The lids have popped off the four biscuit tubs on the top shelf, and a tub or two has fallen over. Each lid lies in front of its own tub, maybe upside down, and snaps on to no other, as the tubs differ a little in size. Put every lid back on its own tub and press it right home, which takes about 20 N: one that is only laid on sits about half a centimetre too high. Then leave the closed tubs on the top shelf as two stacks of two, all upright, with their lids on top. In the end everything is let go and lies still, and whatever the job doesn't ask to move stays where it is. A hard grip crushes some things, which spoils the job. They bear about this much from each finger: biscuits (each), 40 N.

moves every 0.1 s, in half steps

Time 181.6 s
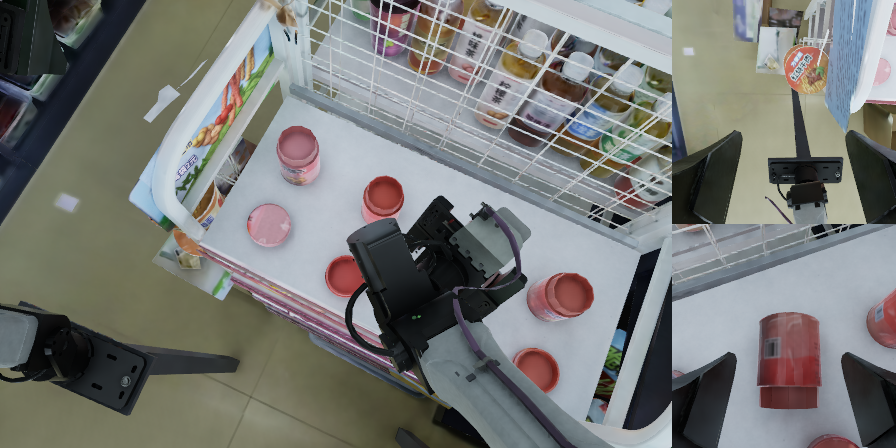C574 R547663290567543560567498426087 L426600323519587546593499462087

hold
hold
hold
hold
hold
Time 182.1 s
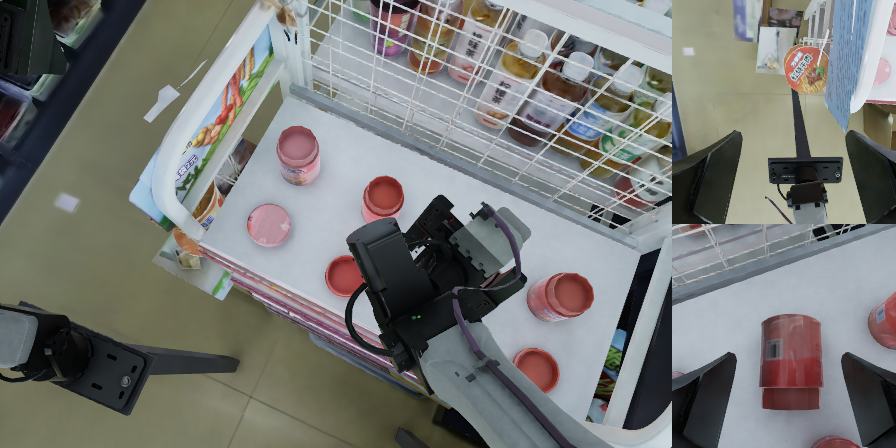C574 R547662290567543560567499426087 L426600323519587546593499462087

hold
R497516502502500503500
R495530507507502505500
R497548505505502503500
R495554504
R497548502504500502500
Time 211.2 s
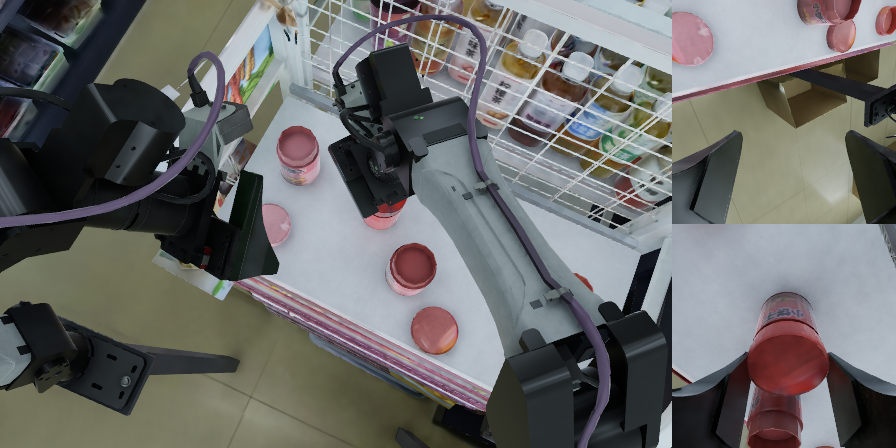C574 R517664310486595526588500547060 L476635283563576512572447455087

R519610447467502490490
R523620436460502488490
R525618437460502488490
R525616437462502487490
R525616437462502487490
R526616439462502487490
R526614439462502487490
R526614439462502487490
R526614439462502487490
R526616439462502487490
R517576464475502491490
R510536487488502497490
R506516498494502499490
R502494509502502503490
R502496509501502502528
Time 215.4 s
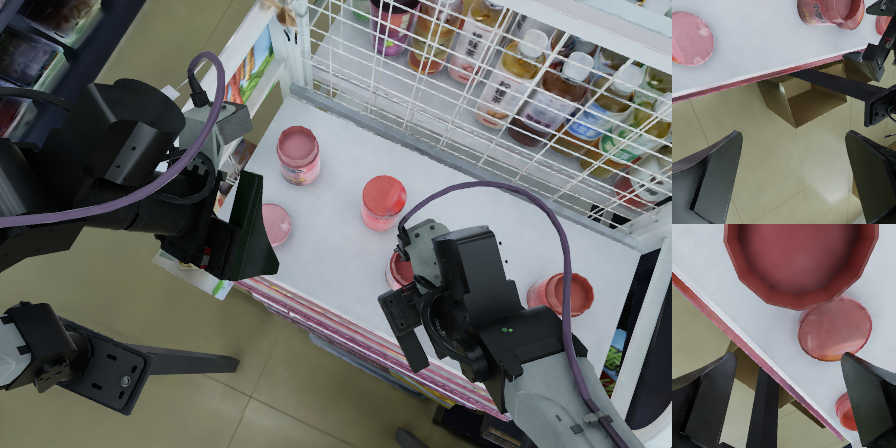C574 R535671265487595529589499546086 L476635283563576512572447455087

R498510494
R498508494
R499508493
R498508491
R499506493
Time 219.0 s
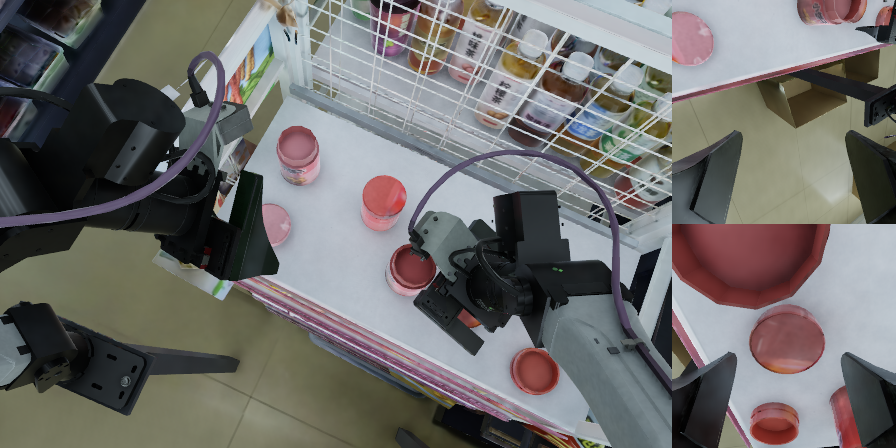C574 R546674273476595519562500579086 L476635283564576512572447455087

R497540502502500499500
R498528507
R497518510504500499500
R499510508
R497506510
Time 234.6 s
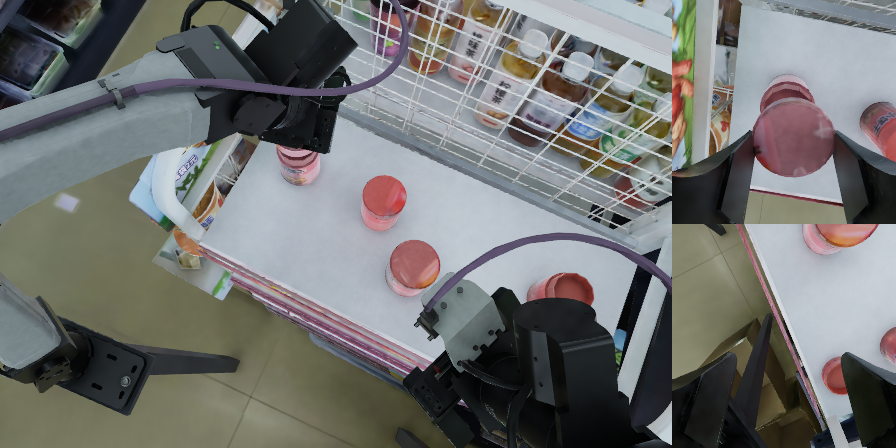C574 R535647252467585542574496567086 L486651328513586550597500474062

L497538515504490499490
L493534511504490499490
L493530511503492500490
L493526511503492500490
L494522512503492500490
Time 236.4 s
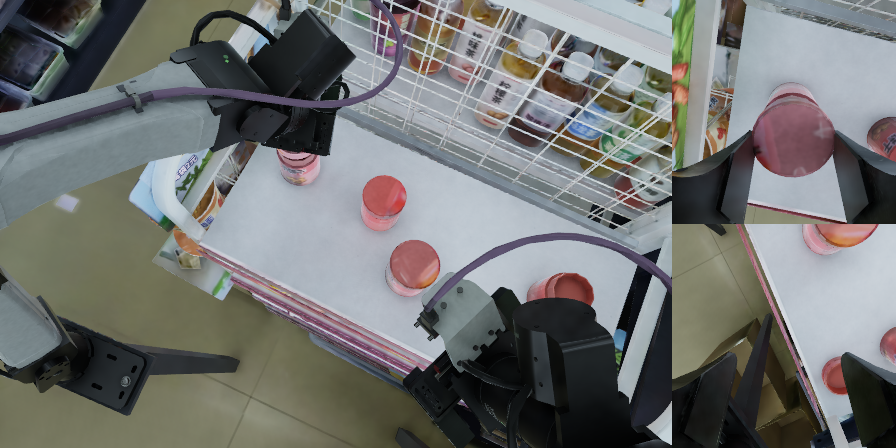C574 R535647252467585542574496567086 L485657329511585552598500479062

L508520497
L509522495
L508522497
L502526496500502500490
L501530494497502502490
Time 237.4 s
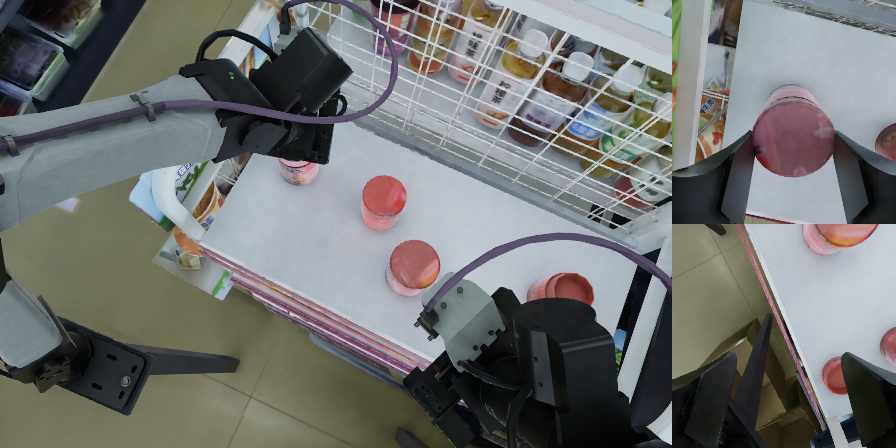C574 R535647252467585542574496567086 L485662329511585552598500479062

L442610429462504533490
L428626414454506539490
L432616416456506537490
L434612420457506536490
L434610420457506536490
L435608421458506533490
L434608420458506533490
L436608418458506533490
L436612418456506535490
L436612418457506536490
L462572448472506522490
L489532476489504509490
L499514488495504504490
L509496498502504499490
L501456494
L494414489502502499490
L498386481500500500490
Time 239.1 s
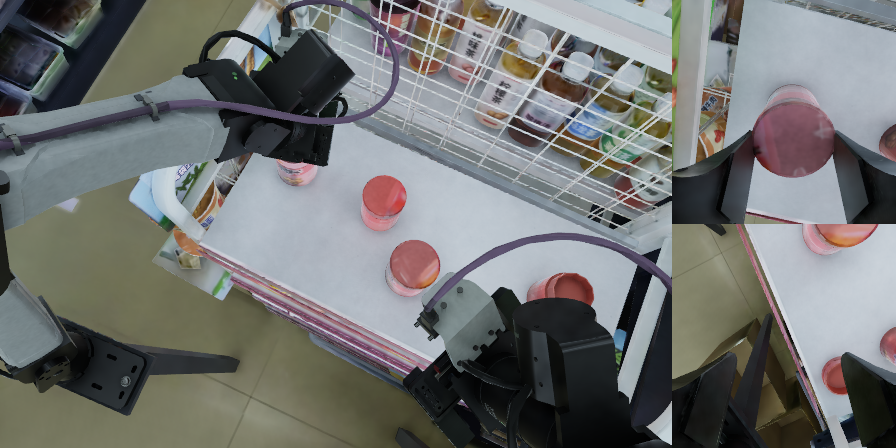C574 R535647252467585542574496567086 L484662329509586551598502480062

L503362475502498499490
L526368462500496500490
L541390442496498508490
L555404431496500508490
L561420429495498509490
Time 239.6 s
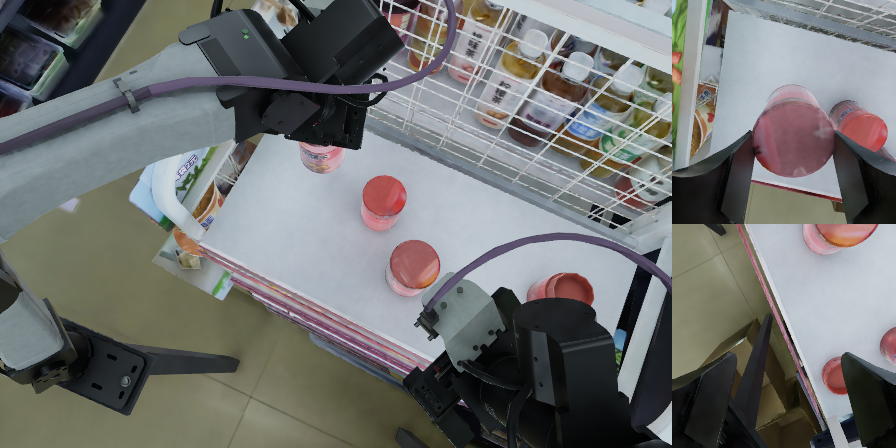C574 R535647252467585542574496567086 L496640323512584553598499479062

L560448427493496511490
L566458428495496509490
L568476434498498507490
L568488441500500503490
L543502461502500499490
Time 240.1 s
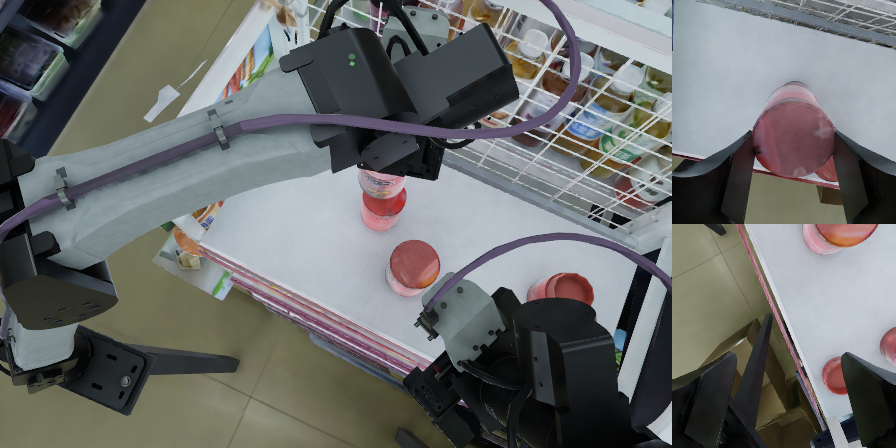C574 R535647252467585542574496567086 L515635312514584553598498478062

L524506479503500498490
L503496490505498496490
L498490494505500493490
L496486495503500495490
L496476495504500492490
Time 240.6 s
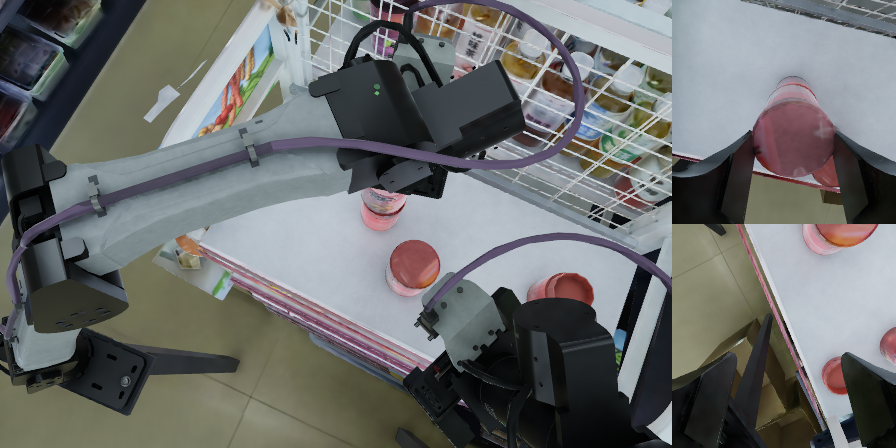C574 R535647252467585542574496567086 L516641310511585552598501479062

L502484496503500495490
L503504498501500502490
L502498496
L503496498
L503496498
L503496498
L502496496
L503496498
L502496496
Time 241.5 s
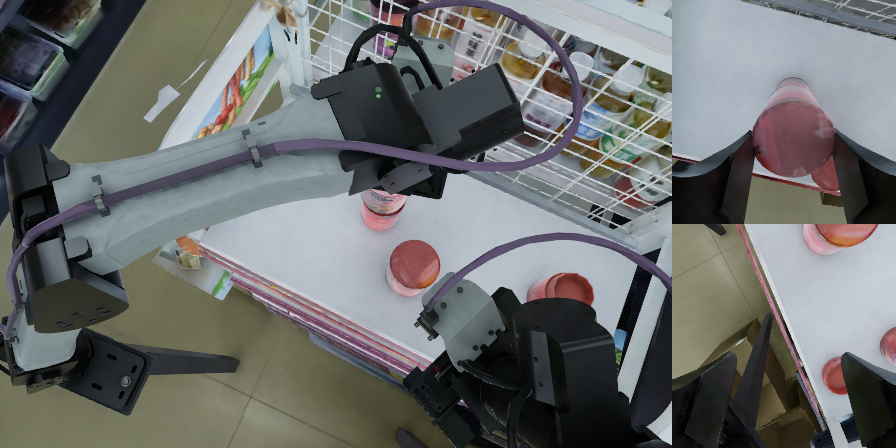C574 R535647252467585542574496567086 L516642311510585552598501479062

L502496496
L502494496
L502492496
L502492499
L500494500
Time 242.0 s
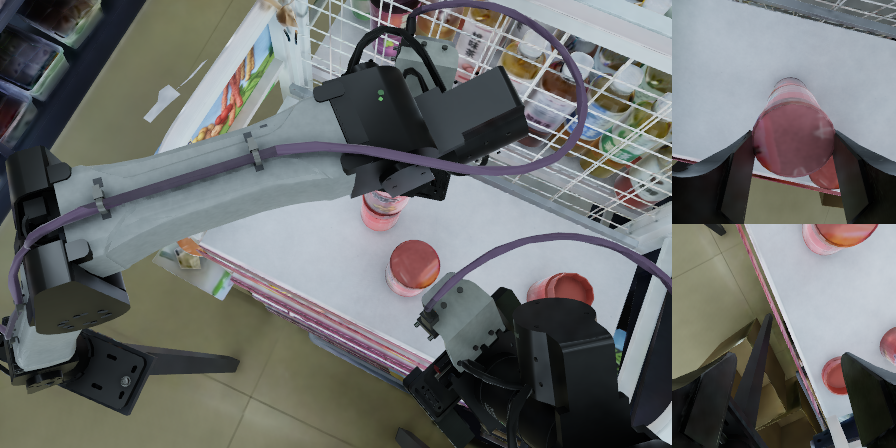C574 R535647252467585542574496567086 L517641310511584553598500479062

hold
L494504499
L494504499
L496502498
L497502500
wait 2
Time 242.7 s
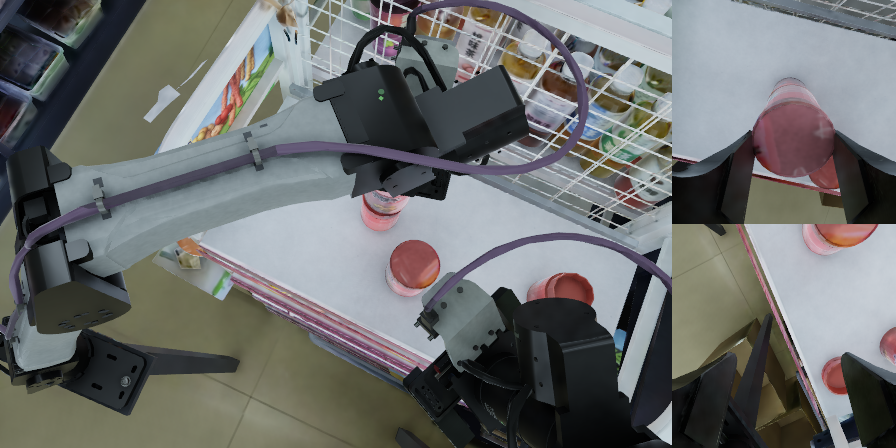C574 R535647252467585542574496567086 L517641310511584553598501479062

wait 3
R506480501497496500500 L498504504
R511458501496494501500 L498508507
R525436509494496502500 L495514507
R531436506488494504500 L491520505
R536434507485494507500 L494526502
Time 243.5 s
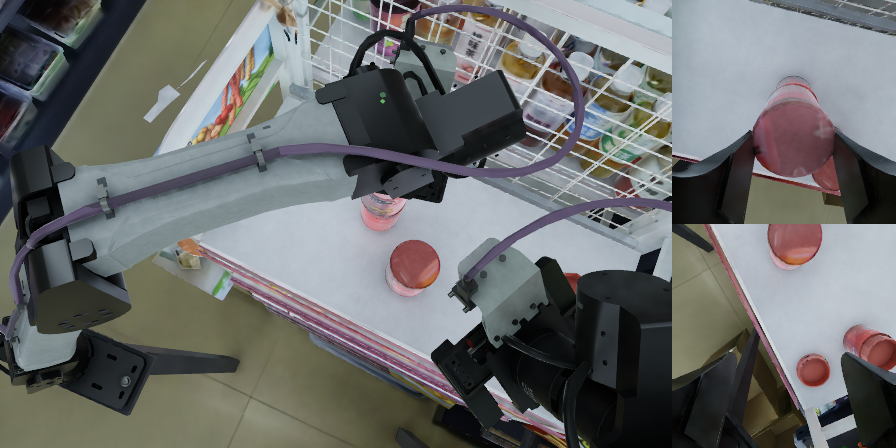C574 R541632260469581550577491563086 L516643310509585552598502479062

R536428510485494510500 L501520504500500500490
R534422514486494511500 L502518503
R534420517486494514500 L501524504498500501490
R531422516487494516500 L500512503499500498490
R531426516488494517500 L500502503
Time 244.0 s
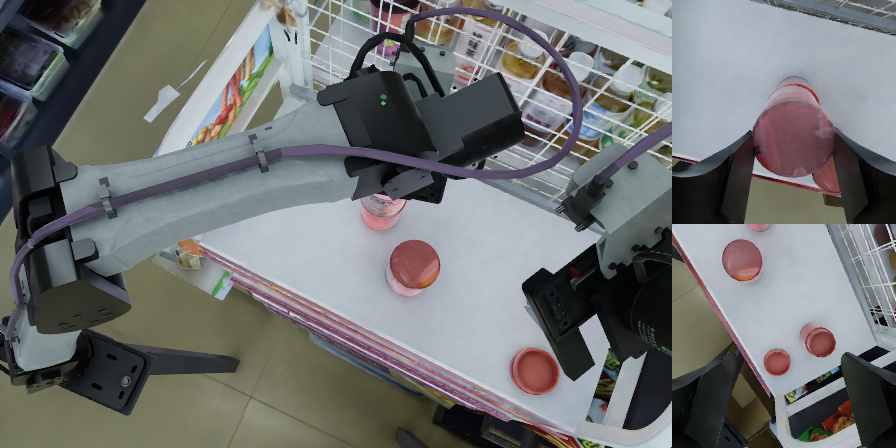C574 R554609271471578556581489558086 L516643310509585553598503479062

R526432517488494517500 L500502503500500497525
R525438519489494519500 L500502503500500497525
R520452520492496516500 L490478497498500501523
R518466519493496513500 L481454495497502505500
R500498510490494513500 L502424480505508491500
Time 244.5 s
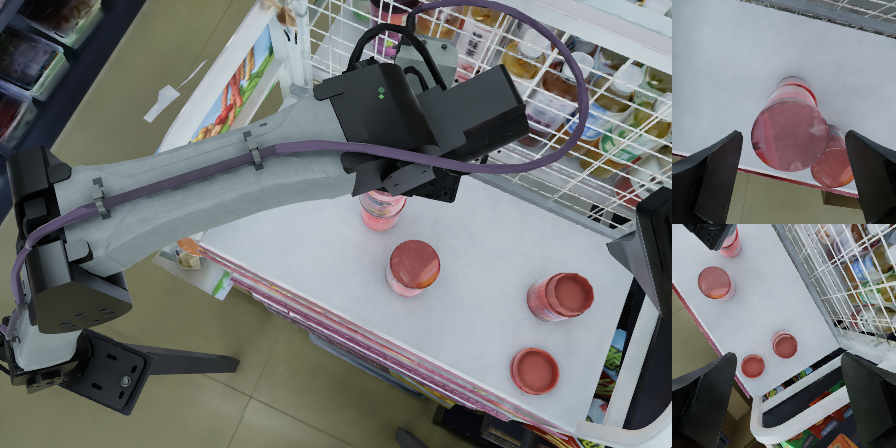C574 R564592281472573562583486554086 L516639310511584553598501479086

R489524506487492513500 L524412466513516477500
R482538494483492514500 L531446430514528479500
R482538494483492514500 L538458399517540476500
R482538494483492514500 L547474382517546474500
R482538494483492514500 L557488381517548474500
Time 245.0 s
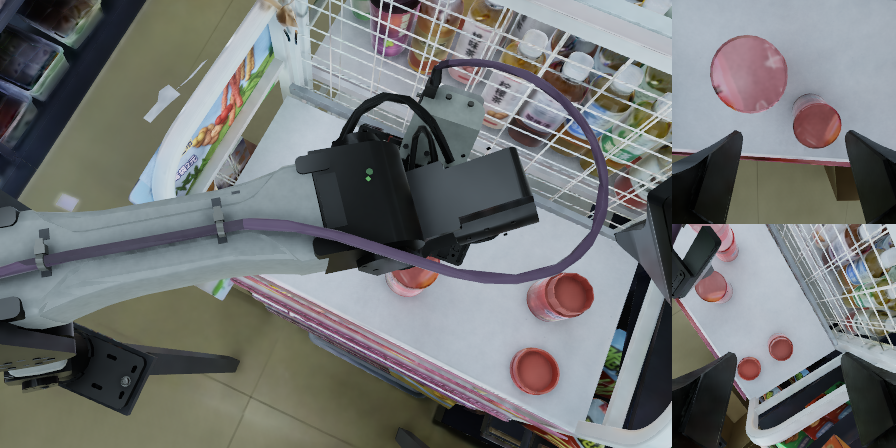C574 R565592282472573563583486554086 L520637293525581554592498460086

R481536492483492514500 L569502390517550474500
R483536491483494514500 L575510395516550472500
R485532491486494511500 L586538402514552479500
R489522493491496507500 L595558407512554483500
R493510495495498504500 L618548417512558480500
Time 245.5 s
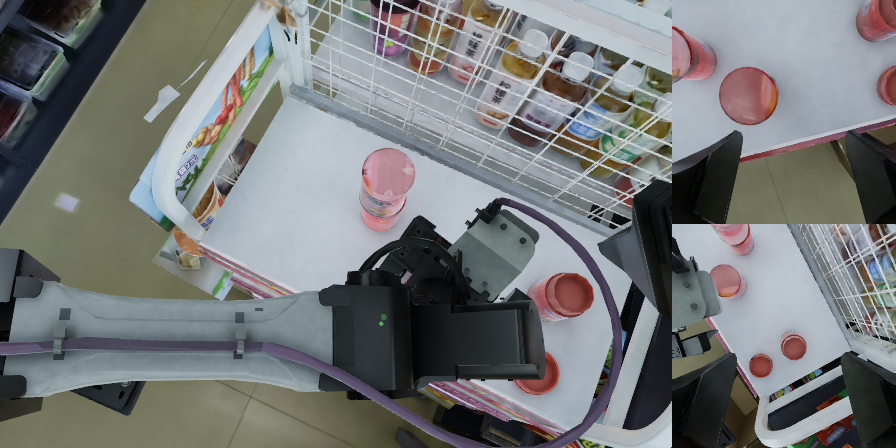C574 R563596281466575557582494557086 L533646271546575548574497433086

R496502498 L631552420511560481500
L631554424510562487500
L636538426506564485500
L641522430505564483500
L636520434503564485500
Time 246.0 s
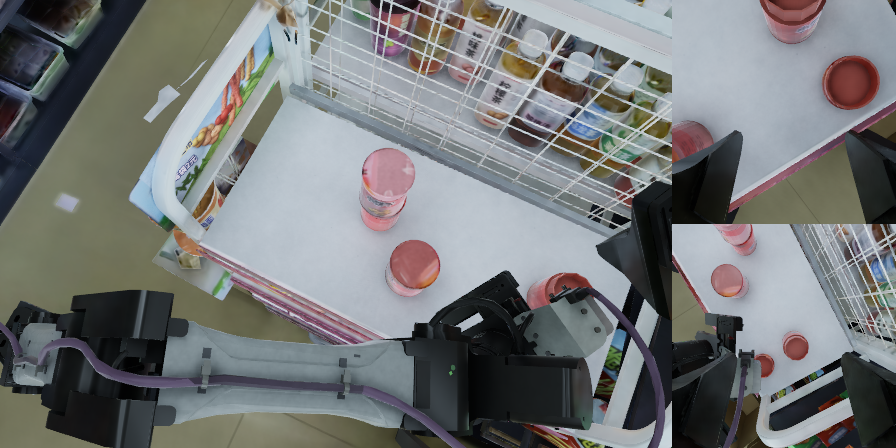C574 R563596281466575556582495557086 L554661260560572534548501412086

L615524442503554488500
L590530449501548492500
L569524458499536493500
L560516466500530490500
L551504470499524488500
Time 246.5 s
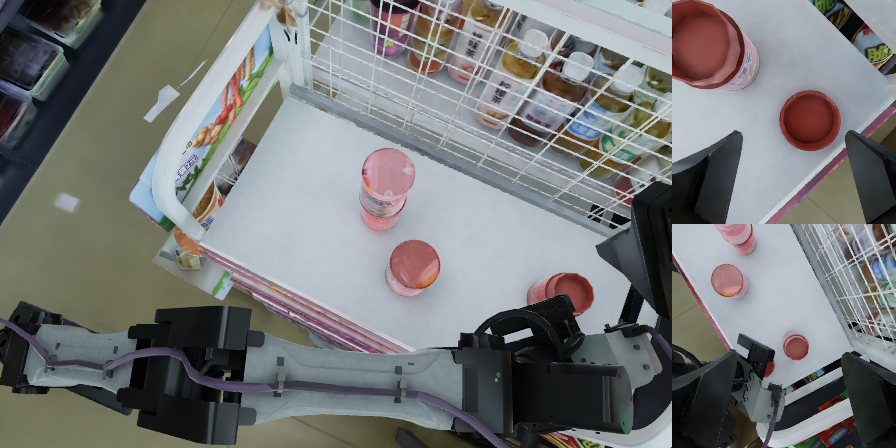C574 R563596281465575556582495557086 L568669255566572523531502405086

L543498474499520486500
L534504476497516487500
L524512479497514490500
L518518481497512492500
L511522481498512497500
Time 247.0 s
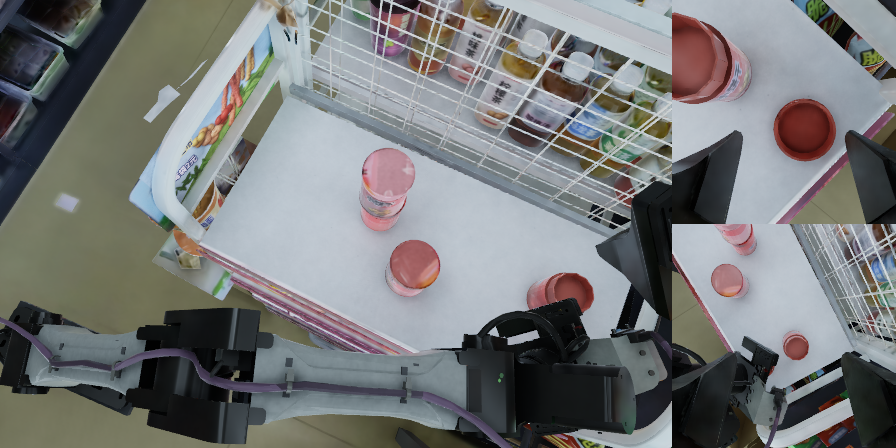C574 R563596281465575556582495557086 L570670254568570521528502404086

L509524483496512498500
L508522481496510498500
L509518483498510497500
L509514483496510495500
L509512483496510495500
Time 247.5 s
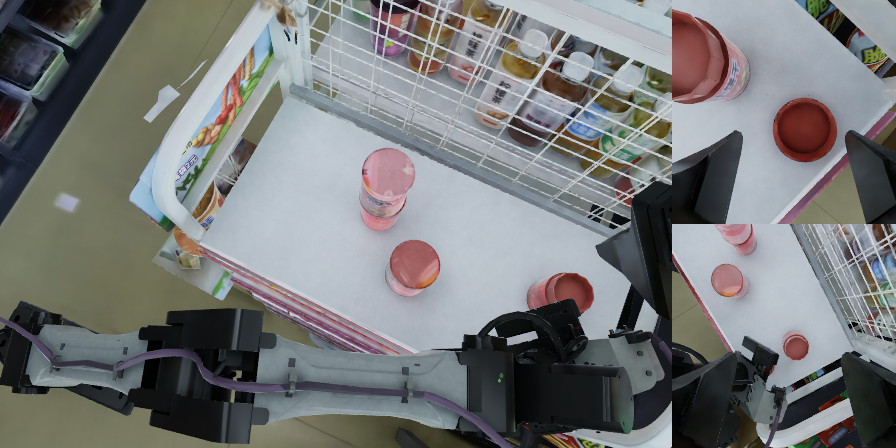C574 R563596281465575556582495557086 L570671254567571521528502404086

L509514483496510495500
L509510485498510497500
L509506488498508497500
L507504492
L503502498
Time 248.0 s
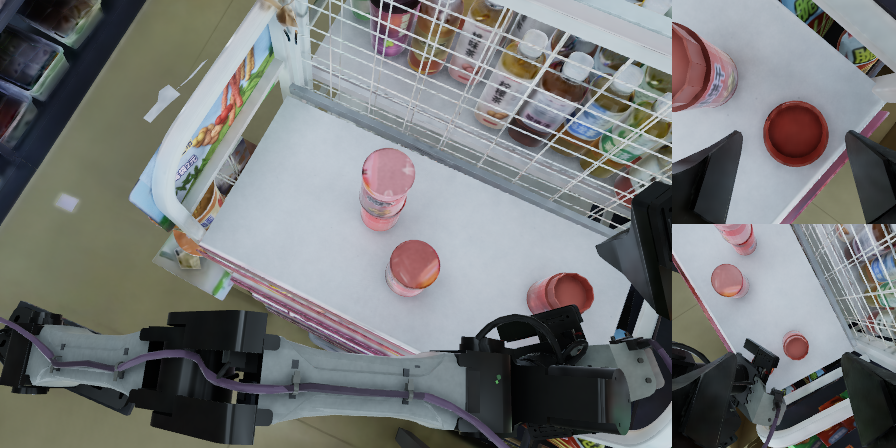C574 R563596281465575556582495557086 L571672252569570517524500403086

hold
hold
L497504502
L497502502
hold
hold
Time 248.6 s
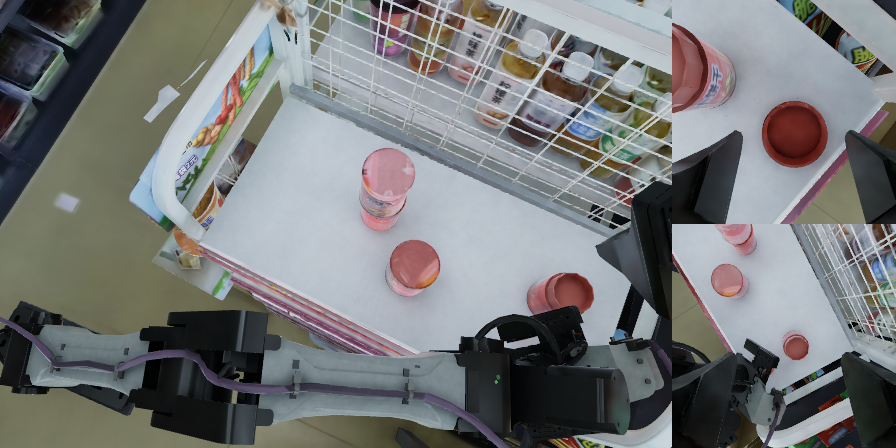C574 R563596281466575556582495557086 L571673252569570517523500403086

hold
L503512500500498497500
L506522498
L505532496
L503534495
L502526496
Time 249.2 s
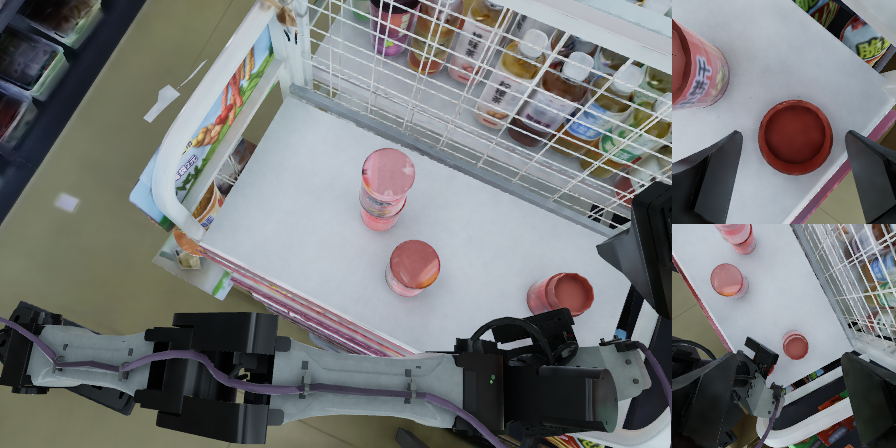C574 R563596281466575556582495557086 L570679252569571517523501403086

L502518496500500497500
L506504498
L506496498
L505496496
L503496498
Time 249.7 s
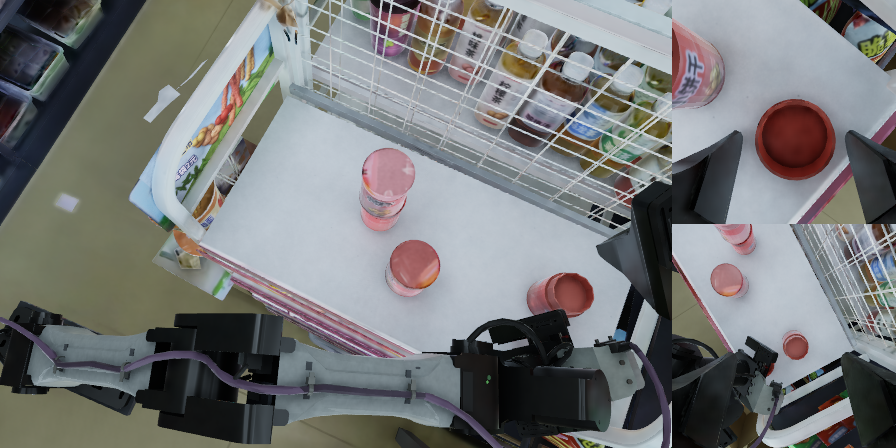C574 R563596281466575556582495557086 L570680251569570517523500403086

L503498498
L503496498500500500494
L502498499500500500494
hold
L502496499
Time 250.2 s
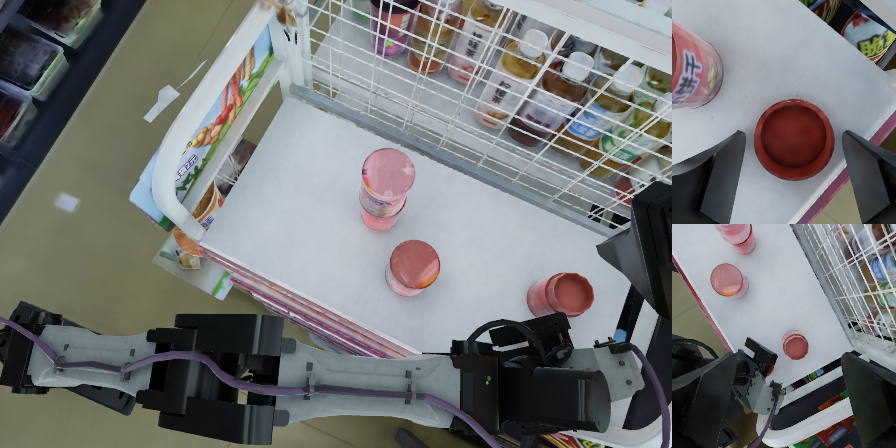C574 R563596281466575556582495557086 L570680251569570517523500403081

L502496499
L502496499
L502496499
L502496499
L503496500
L503496500
L501496502
L500496503500498500460
L500496503500498500460
L500496503500498500460
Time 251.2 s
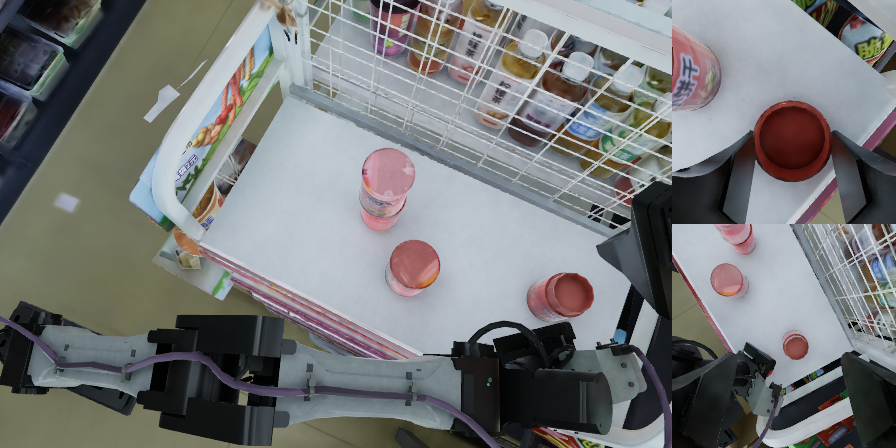C574 R563596281466575556582495557086 L571680251570570516523500403061

L497498502500500500460
L497498502500500500460
L497498502500500500460
L510446500496496482490
L523394497493494465490
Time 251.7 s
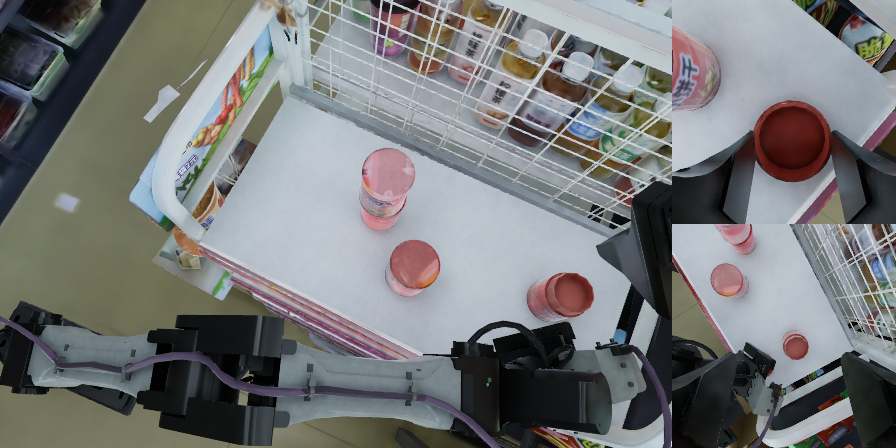C574 R563596281466575556582495557086 L571680251570569516523500403061

L518374494486490447490
L514356489480486432490
R494492512512502506500 L504348489473482420490
R489486524524502511500 L501348489468482414490
R474480525540504519500 L489350496462484413490
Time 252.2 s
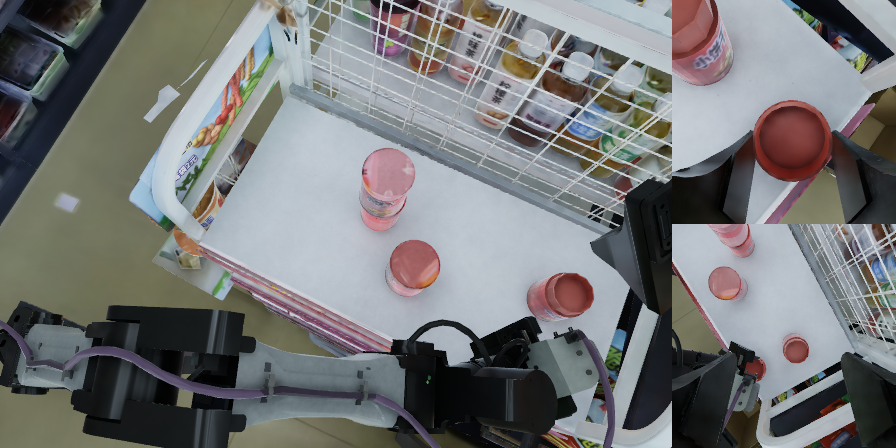C574 R563599282465574558583495555086 L564673250584553516528484406060

R463464524554504526500 L484350502459484413490
R453456514562504530500 L472348519453488420490
R451452513567504534500 L462344533445494426490
R452458510567504534500 L459340558441500442490
R452462507566504535500 L457340577441506455490
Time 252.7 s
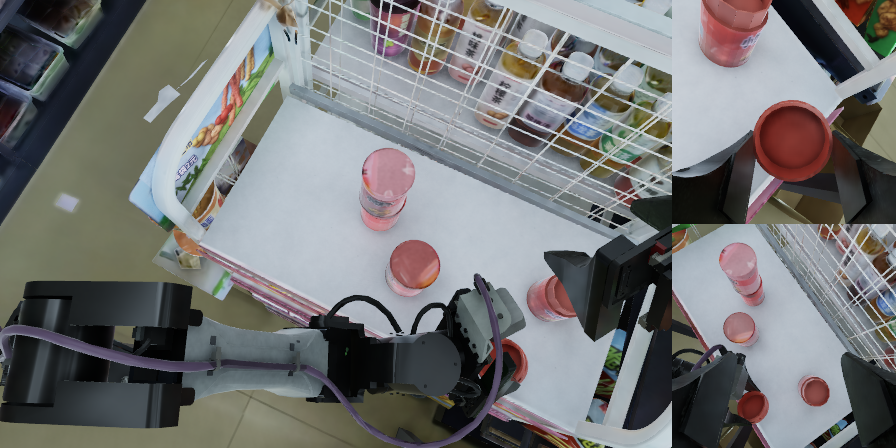C574 R555603279459548578588496548086 L554663256593533513529452417060

R455456507566504532500 L459342581443512466490
R454452503566504532500 L454354574441518477490
R456448499568502531500 L455352566442526485490
R455448492566502529500 L453356563441530490490
R459452487566502529500 L456350557440532489490
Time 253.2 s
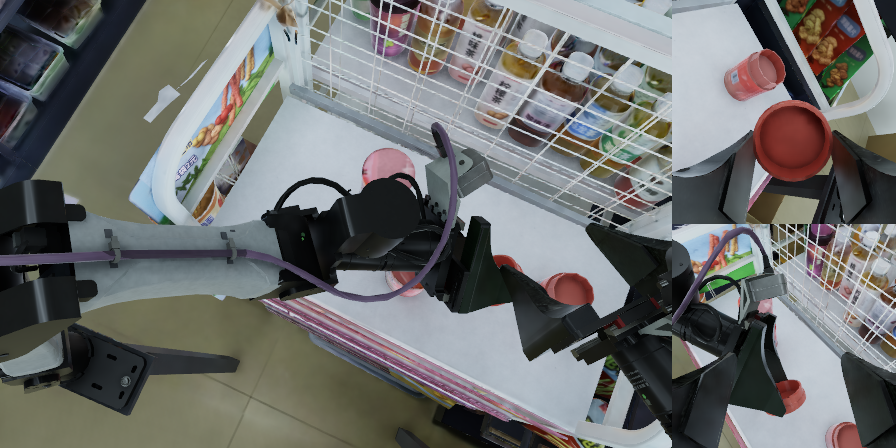C574 R547607276458515590591501542086 L547641279597526502521424438060

R462454481565504528500 L457336552439534484490
R472464484557506524500 L456332532441534473490
R477468487549506520500 L458328518444532465490
R485468494538506516500 L455360485439530464490
R490470497530506512500 L453378466435530460490
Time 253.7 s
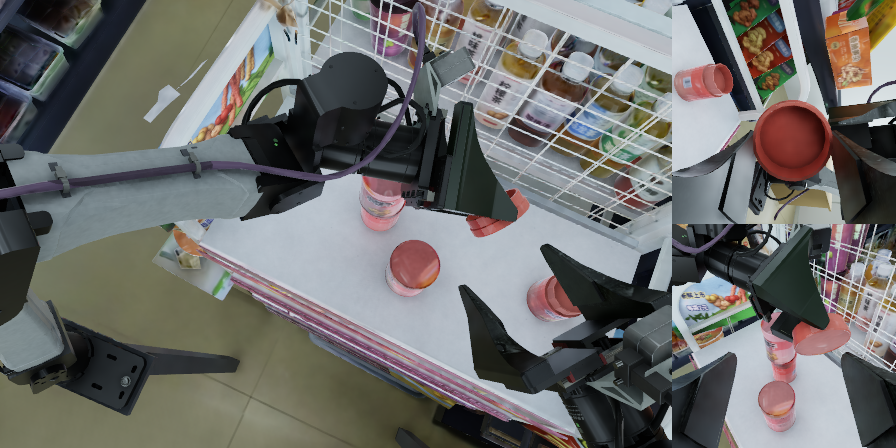C574 R539612273457491590590505543086 L543621290598511486507404471060

R496468501525506509500 L456410451436530464490
R498470501522506505500 L456446448436532474490
R498476504515506503500 L468454466453528479490
R499478506512504503500 L479462483465524482490
R501478504511504501500 L480482490479516489490
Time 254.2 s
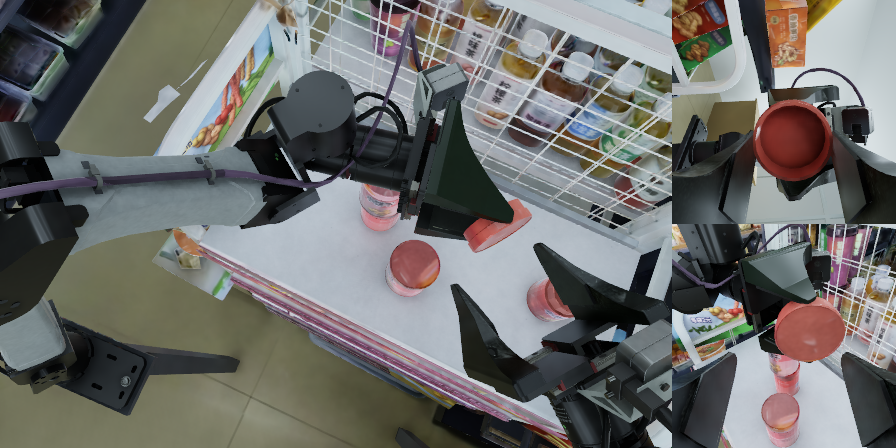C574 R538610273458483589590504543086 L540614283596493473494400505060

R504482505508504501500 L478494492488510494490
R502486503506504501500 L478494495495506494490
R502486503506504501500 L481498495499504496490
R504486502506504501500 L482498496
R504486502506504501500 L483498498
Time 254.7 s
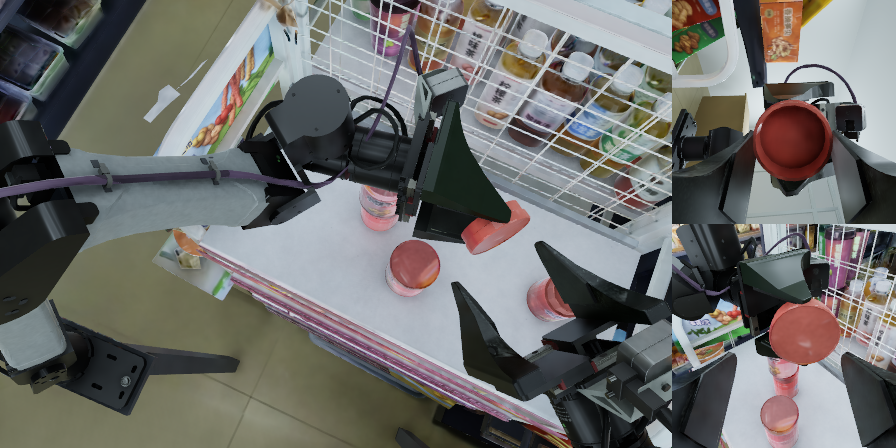C574 R538610273459483589590504543086 L539613283595491471494401509060

R504488502506502501500 L483498498
R501490502 L483498498
R500492500 L486496498
L492490499
L495490497
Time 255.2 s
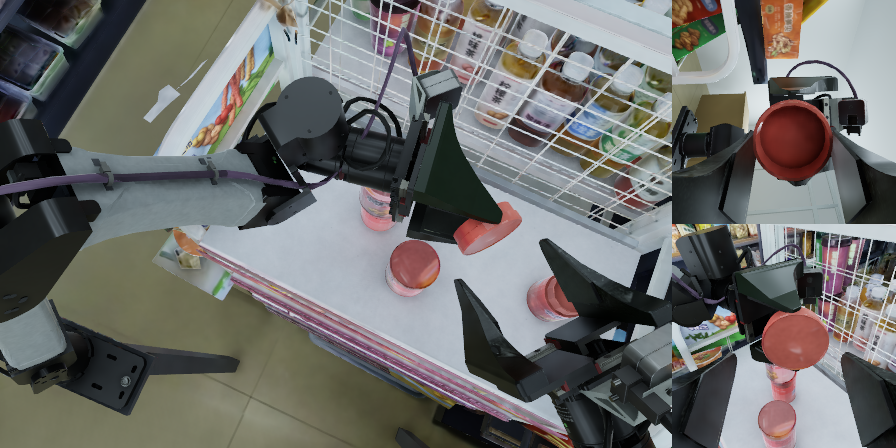C574 R538609273459480589591503542086 L538614283595490470493401509060

L496492498
L497494500
L497494500
L500494500
L500494500
L500494500
L500494500
L500494500
L500494500
L500494500
L500494500
L500494500
L499494498
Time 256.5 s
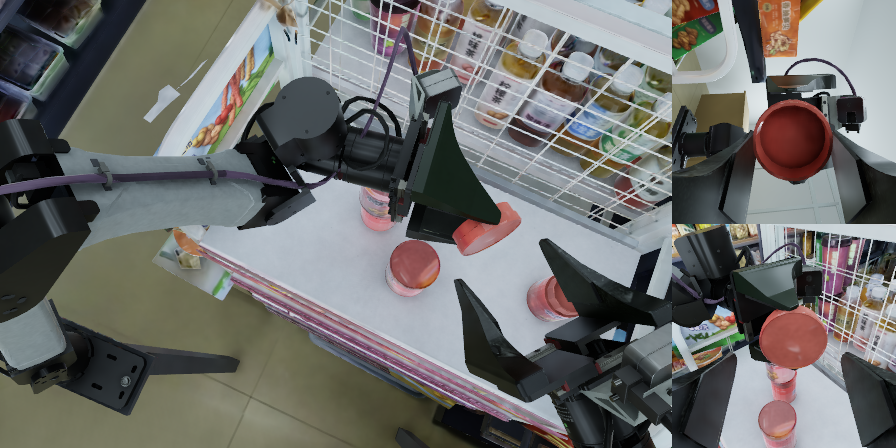C574 R538609273459480589591503542086 L537613282595490470492401509060

L500498500
hold
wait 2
R500496513502502499500
R500492523504504499500
R496492534504504499500
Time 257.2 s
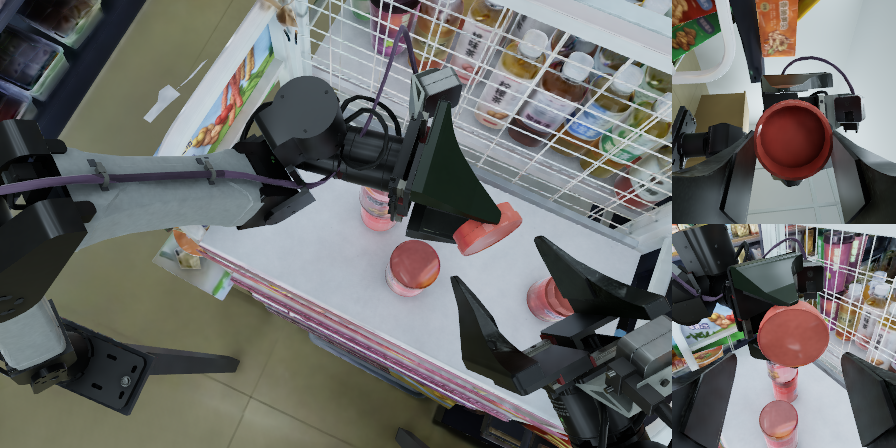C574 R537610275459482589590504542086 L537613282595489469491401508059

R494488538507506499500
R494480535509506498500
R495472532510506497500
R500468526510504497500
R498468520510504497500
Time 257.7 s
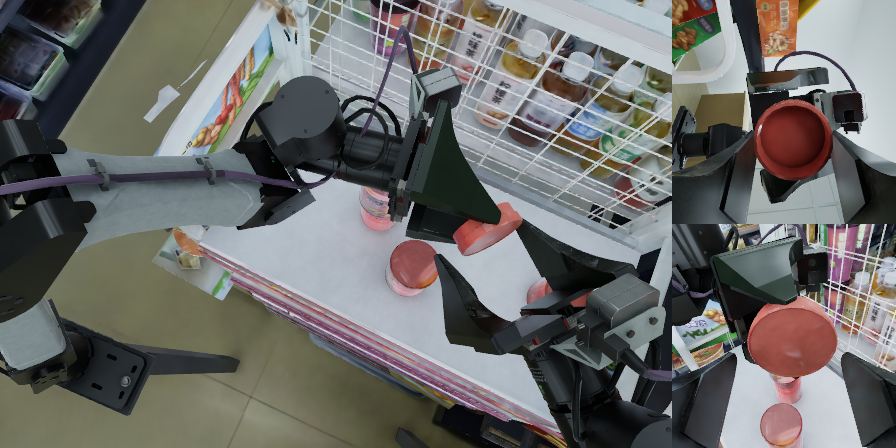C574 R535614281459485590590507542086 L537613282595489469492401509059

R501472514510504497500
R502474509510504497500
R506474508510504497500
R505474506510504497500
R505476506509502495500
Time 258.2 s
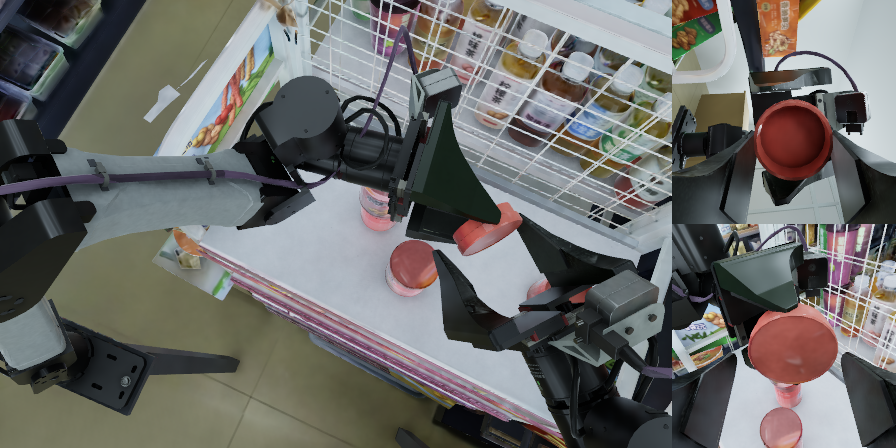C574 R535613281459484590590507542086 L537613282595490470492401509059

R505478506509502495494
R505480506508502497494
R504486505506502498500
R502492503
hold
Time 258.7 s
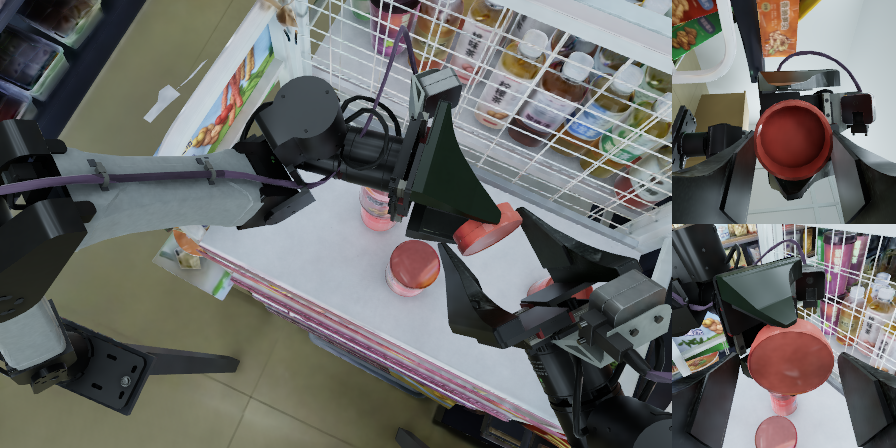C574 R535610282460482590591504542081 L537613282595490470492401509059

hold
hold
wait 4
R500500500500500500460
R500500500500500500460
R500502500500500500460
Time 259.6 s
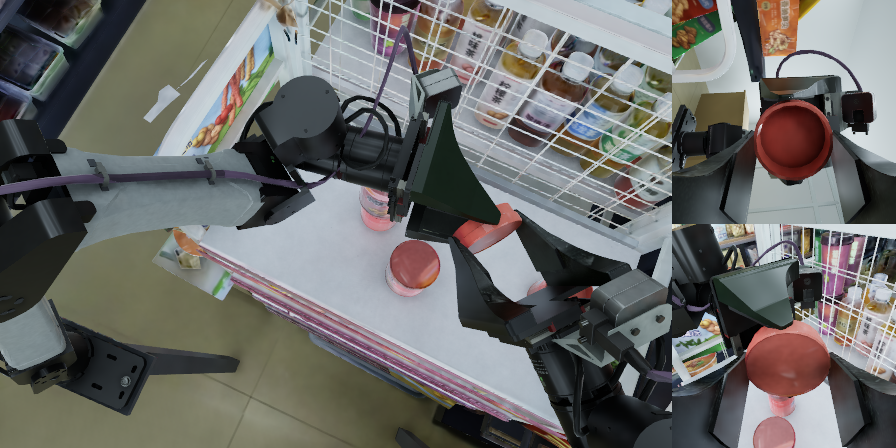C574 R535610282460482590591504541062 L537613282595490469492401509059

R499502498500498500460
R499502498500498500460
R496500498500498500460
R496502498 L500500500500500500528
L500500500500500500528
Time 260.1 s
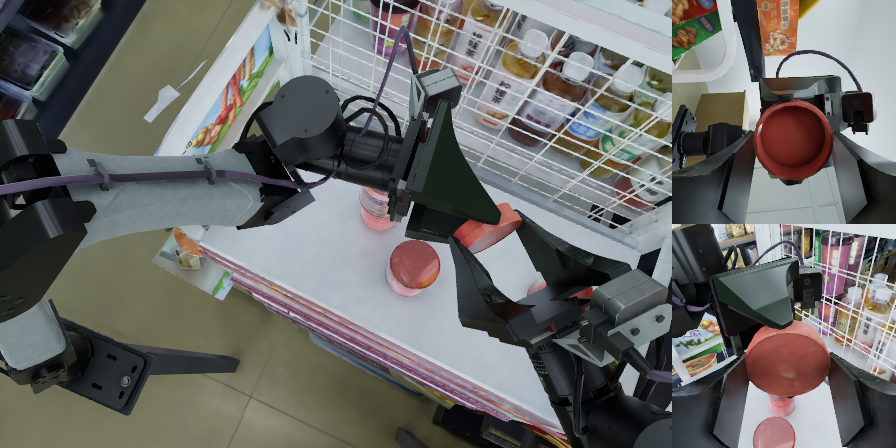C574 R535610282460481590591504541062 L537613282595490469492401509073

L500500500500500500525
hold
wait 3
L493488513502502496500
L488476527504506492500
R505506493489500496490 L461468528505502491500
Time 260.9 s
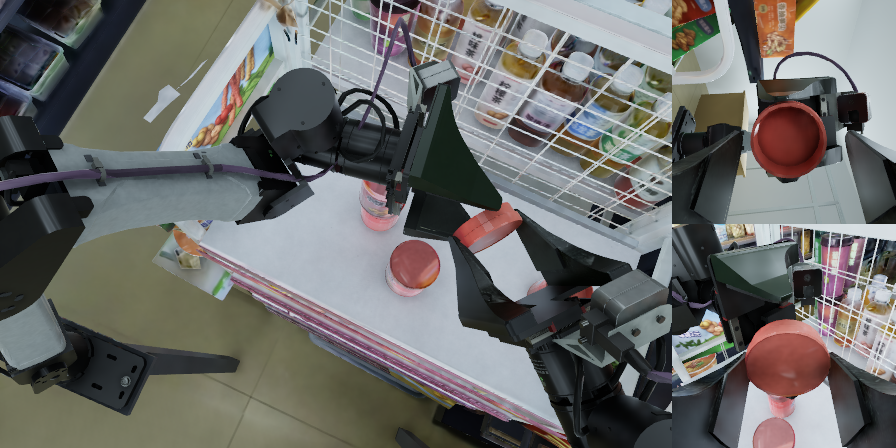C574 R535610282460481590591504541062 L536611285595489470491401508086

R510512490480498490490 L440466521507500489500
R523540487460500485490 L418476480505500493500
R537570489445502479490 L403470444507500492500
R551618490423504477490 L392464417508504491500
R560652489407506476490 L388464413508504491500
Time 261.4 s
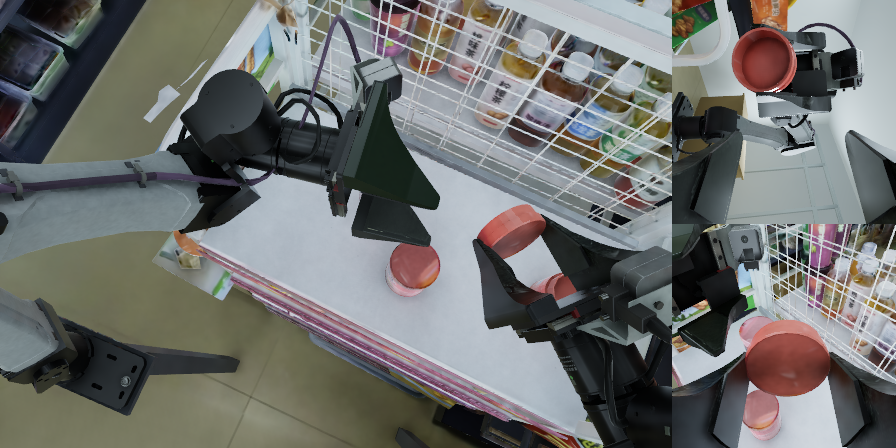C574 R543614282463503593593502536062 L521608282595489472491401509086

R564652478402506476490 L386482417503504495500
R566642464402506473490 L388498423498504501500
R568626451405504473490 L395504428
R571608442408506471490 L402506430
R579600438408508471490 L415506440
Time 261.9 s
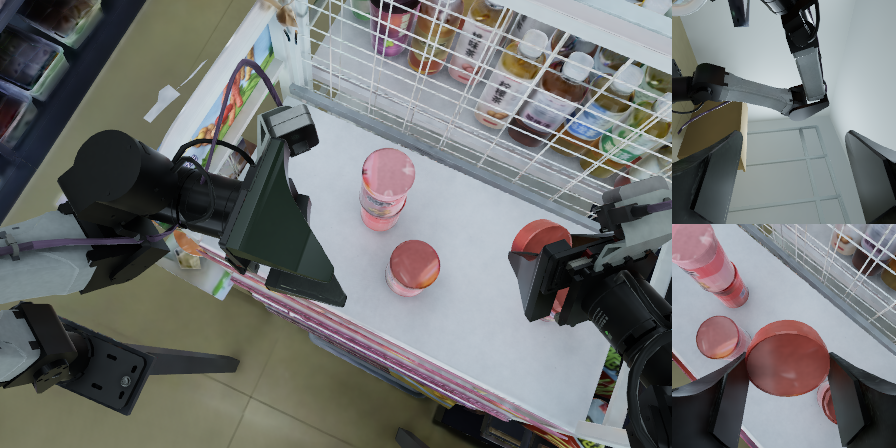C574 R557632283474553580596504529062 L500605266595487470489401507086

R581598431405508470490 L428510450500502503500
R583588427405510470490 L462520474497500505500
R581580426407510472490 L488534491495500509500
R572568433417508476490 L501538502493500511500
R564560442428506480490 L502536503493500511500
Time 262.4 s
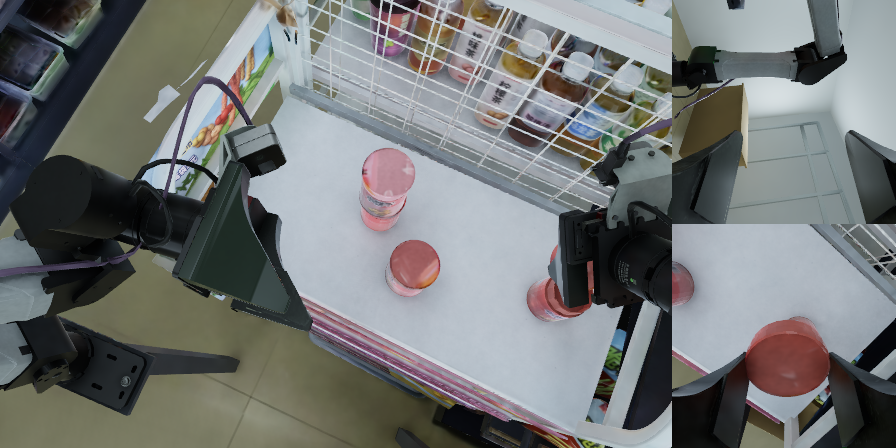C574 R573644281490586549598499522062 L493604262594487469488401506086

R544562453446504486490 L500530500493500508500
R529566462463502491490 L497526500495500507500
R513558459472502497490 L497526500495500507500
R506548459478502497490 L497524500497500505500
R503544459480502500490 L498520501
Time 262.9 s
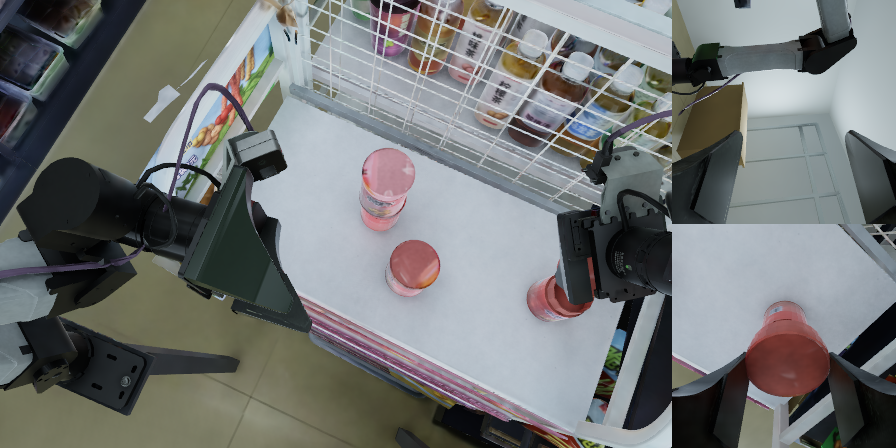C574 R577652280494592538598498521062 L493607262595488470490401508086

R502542460480502500490 L500510500
R502536463482500499490
R500530464483500501490
R501528466483500501490 L499496498
R501526466483502501490 L499496498
R501526466483502501490 L499496498
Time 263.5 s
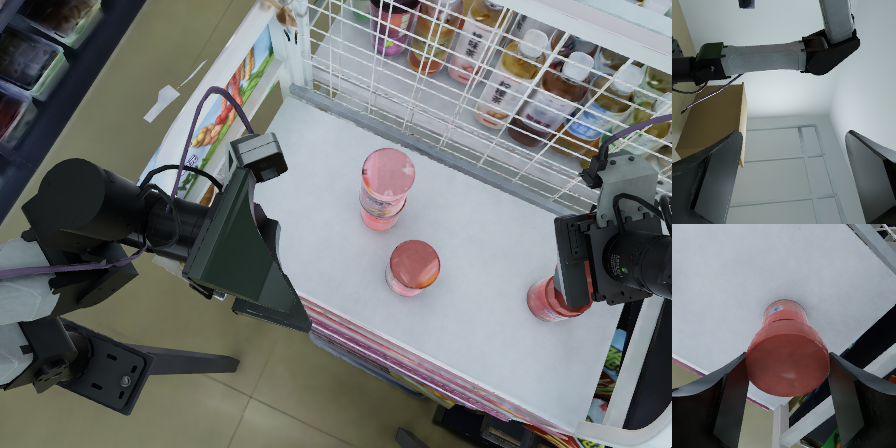C574 R577653279494593537598498521062 L493608262595489470491401509086

R501526466484502500490
R500522467484500500490
R499514476487500500490
R499506483491500502490
R497504487494500502490
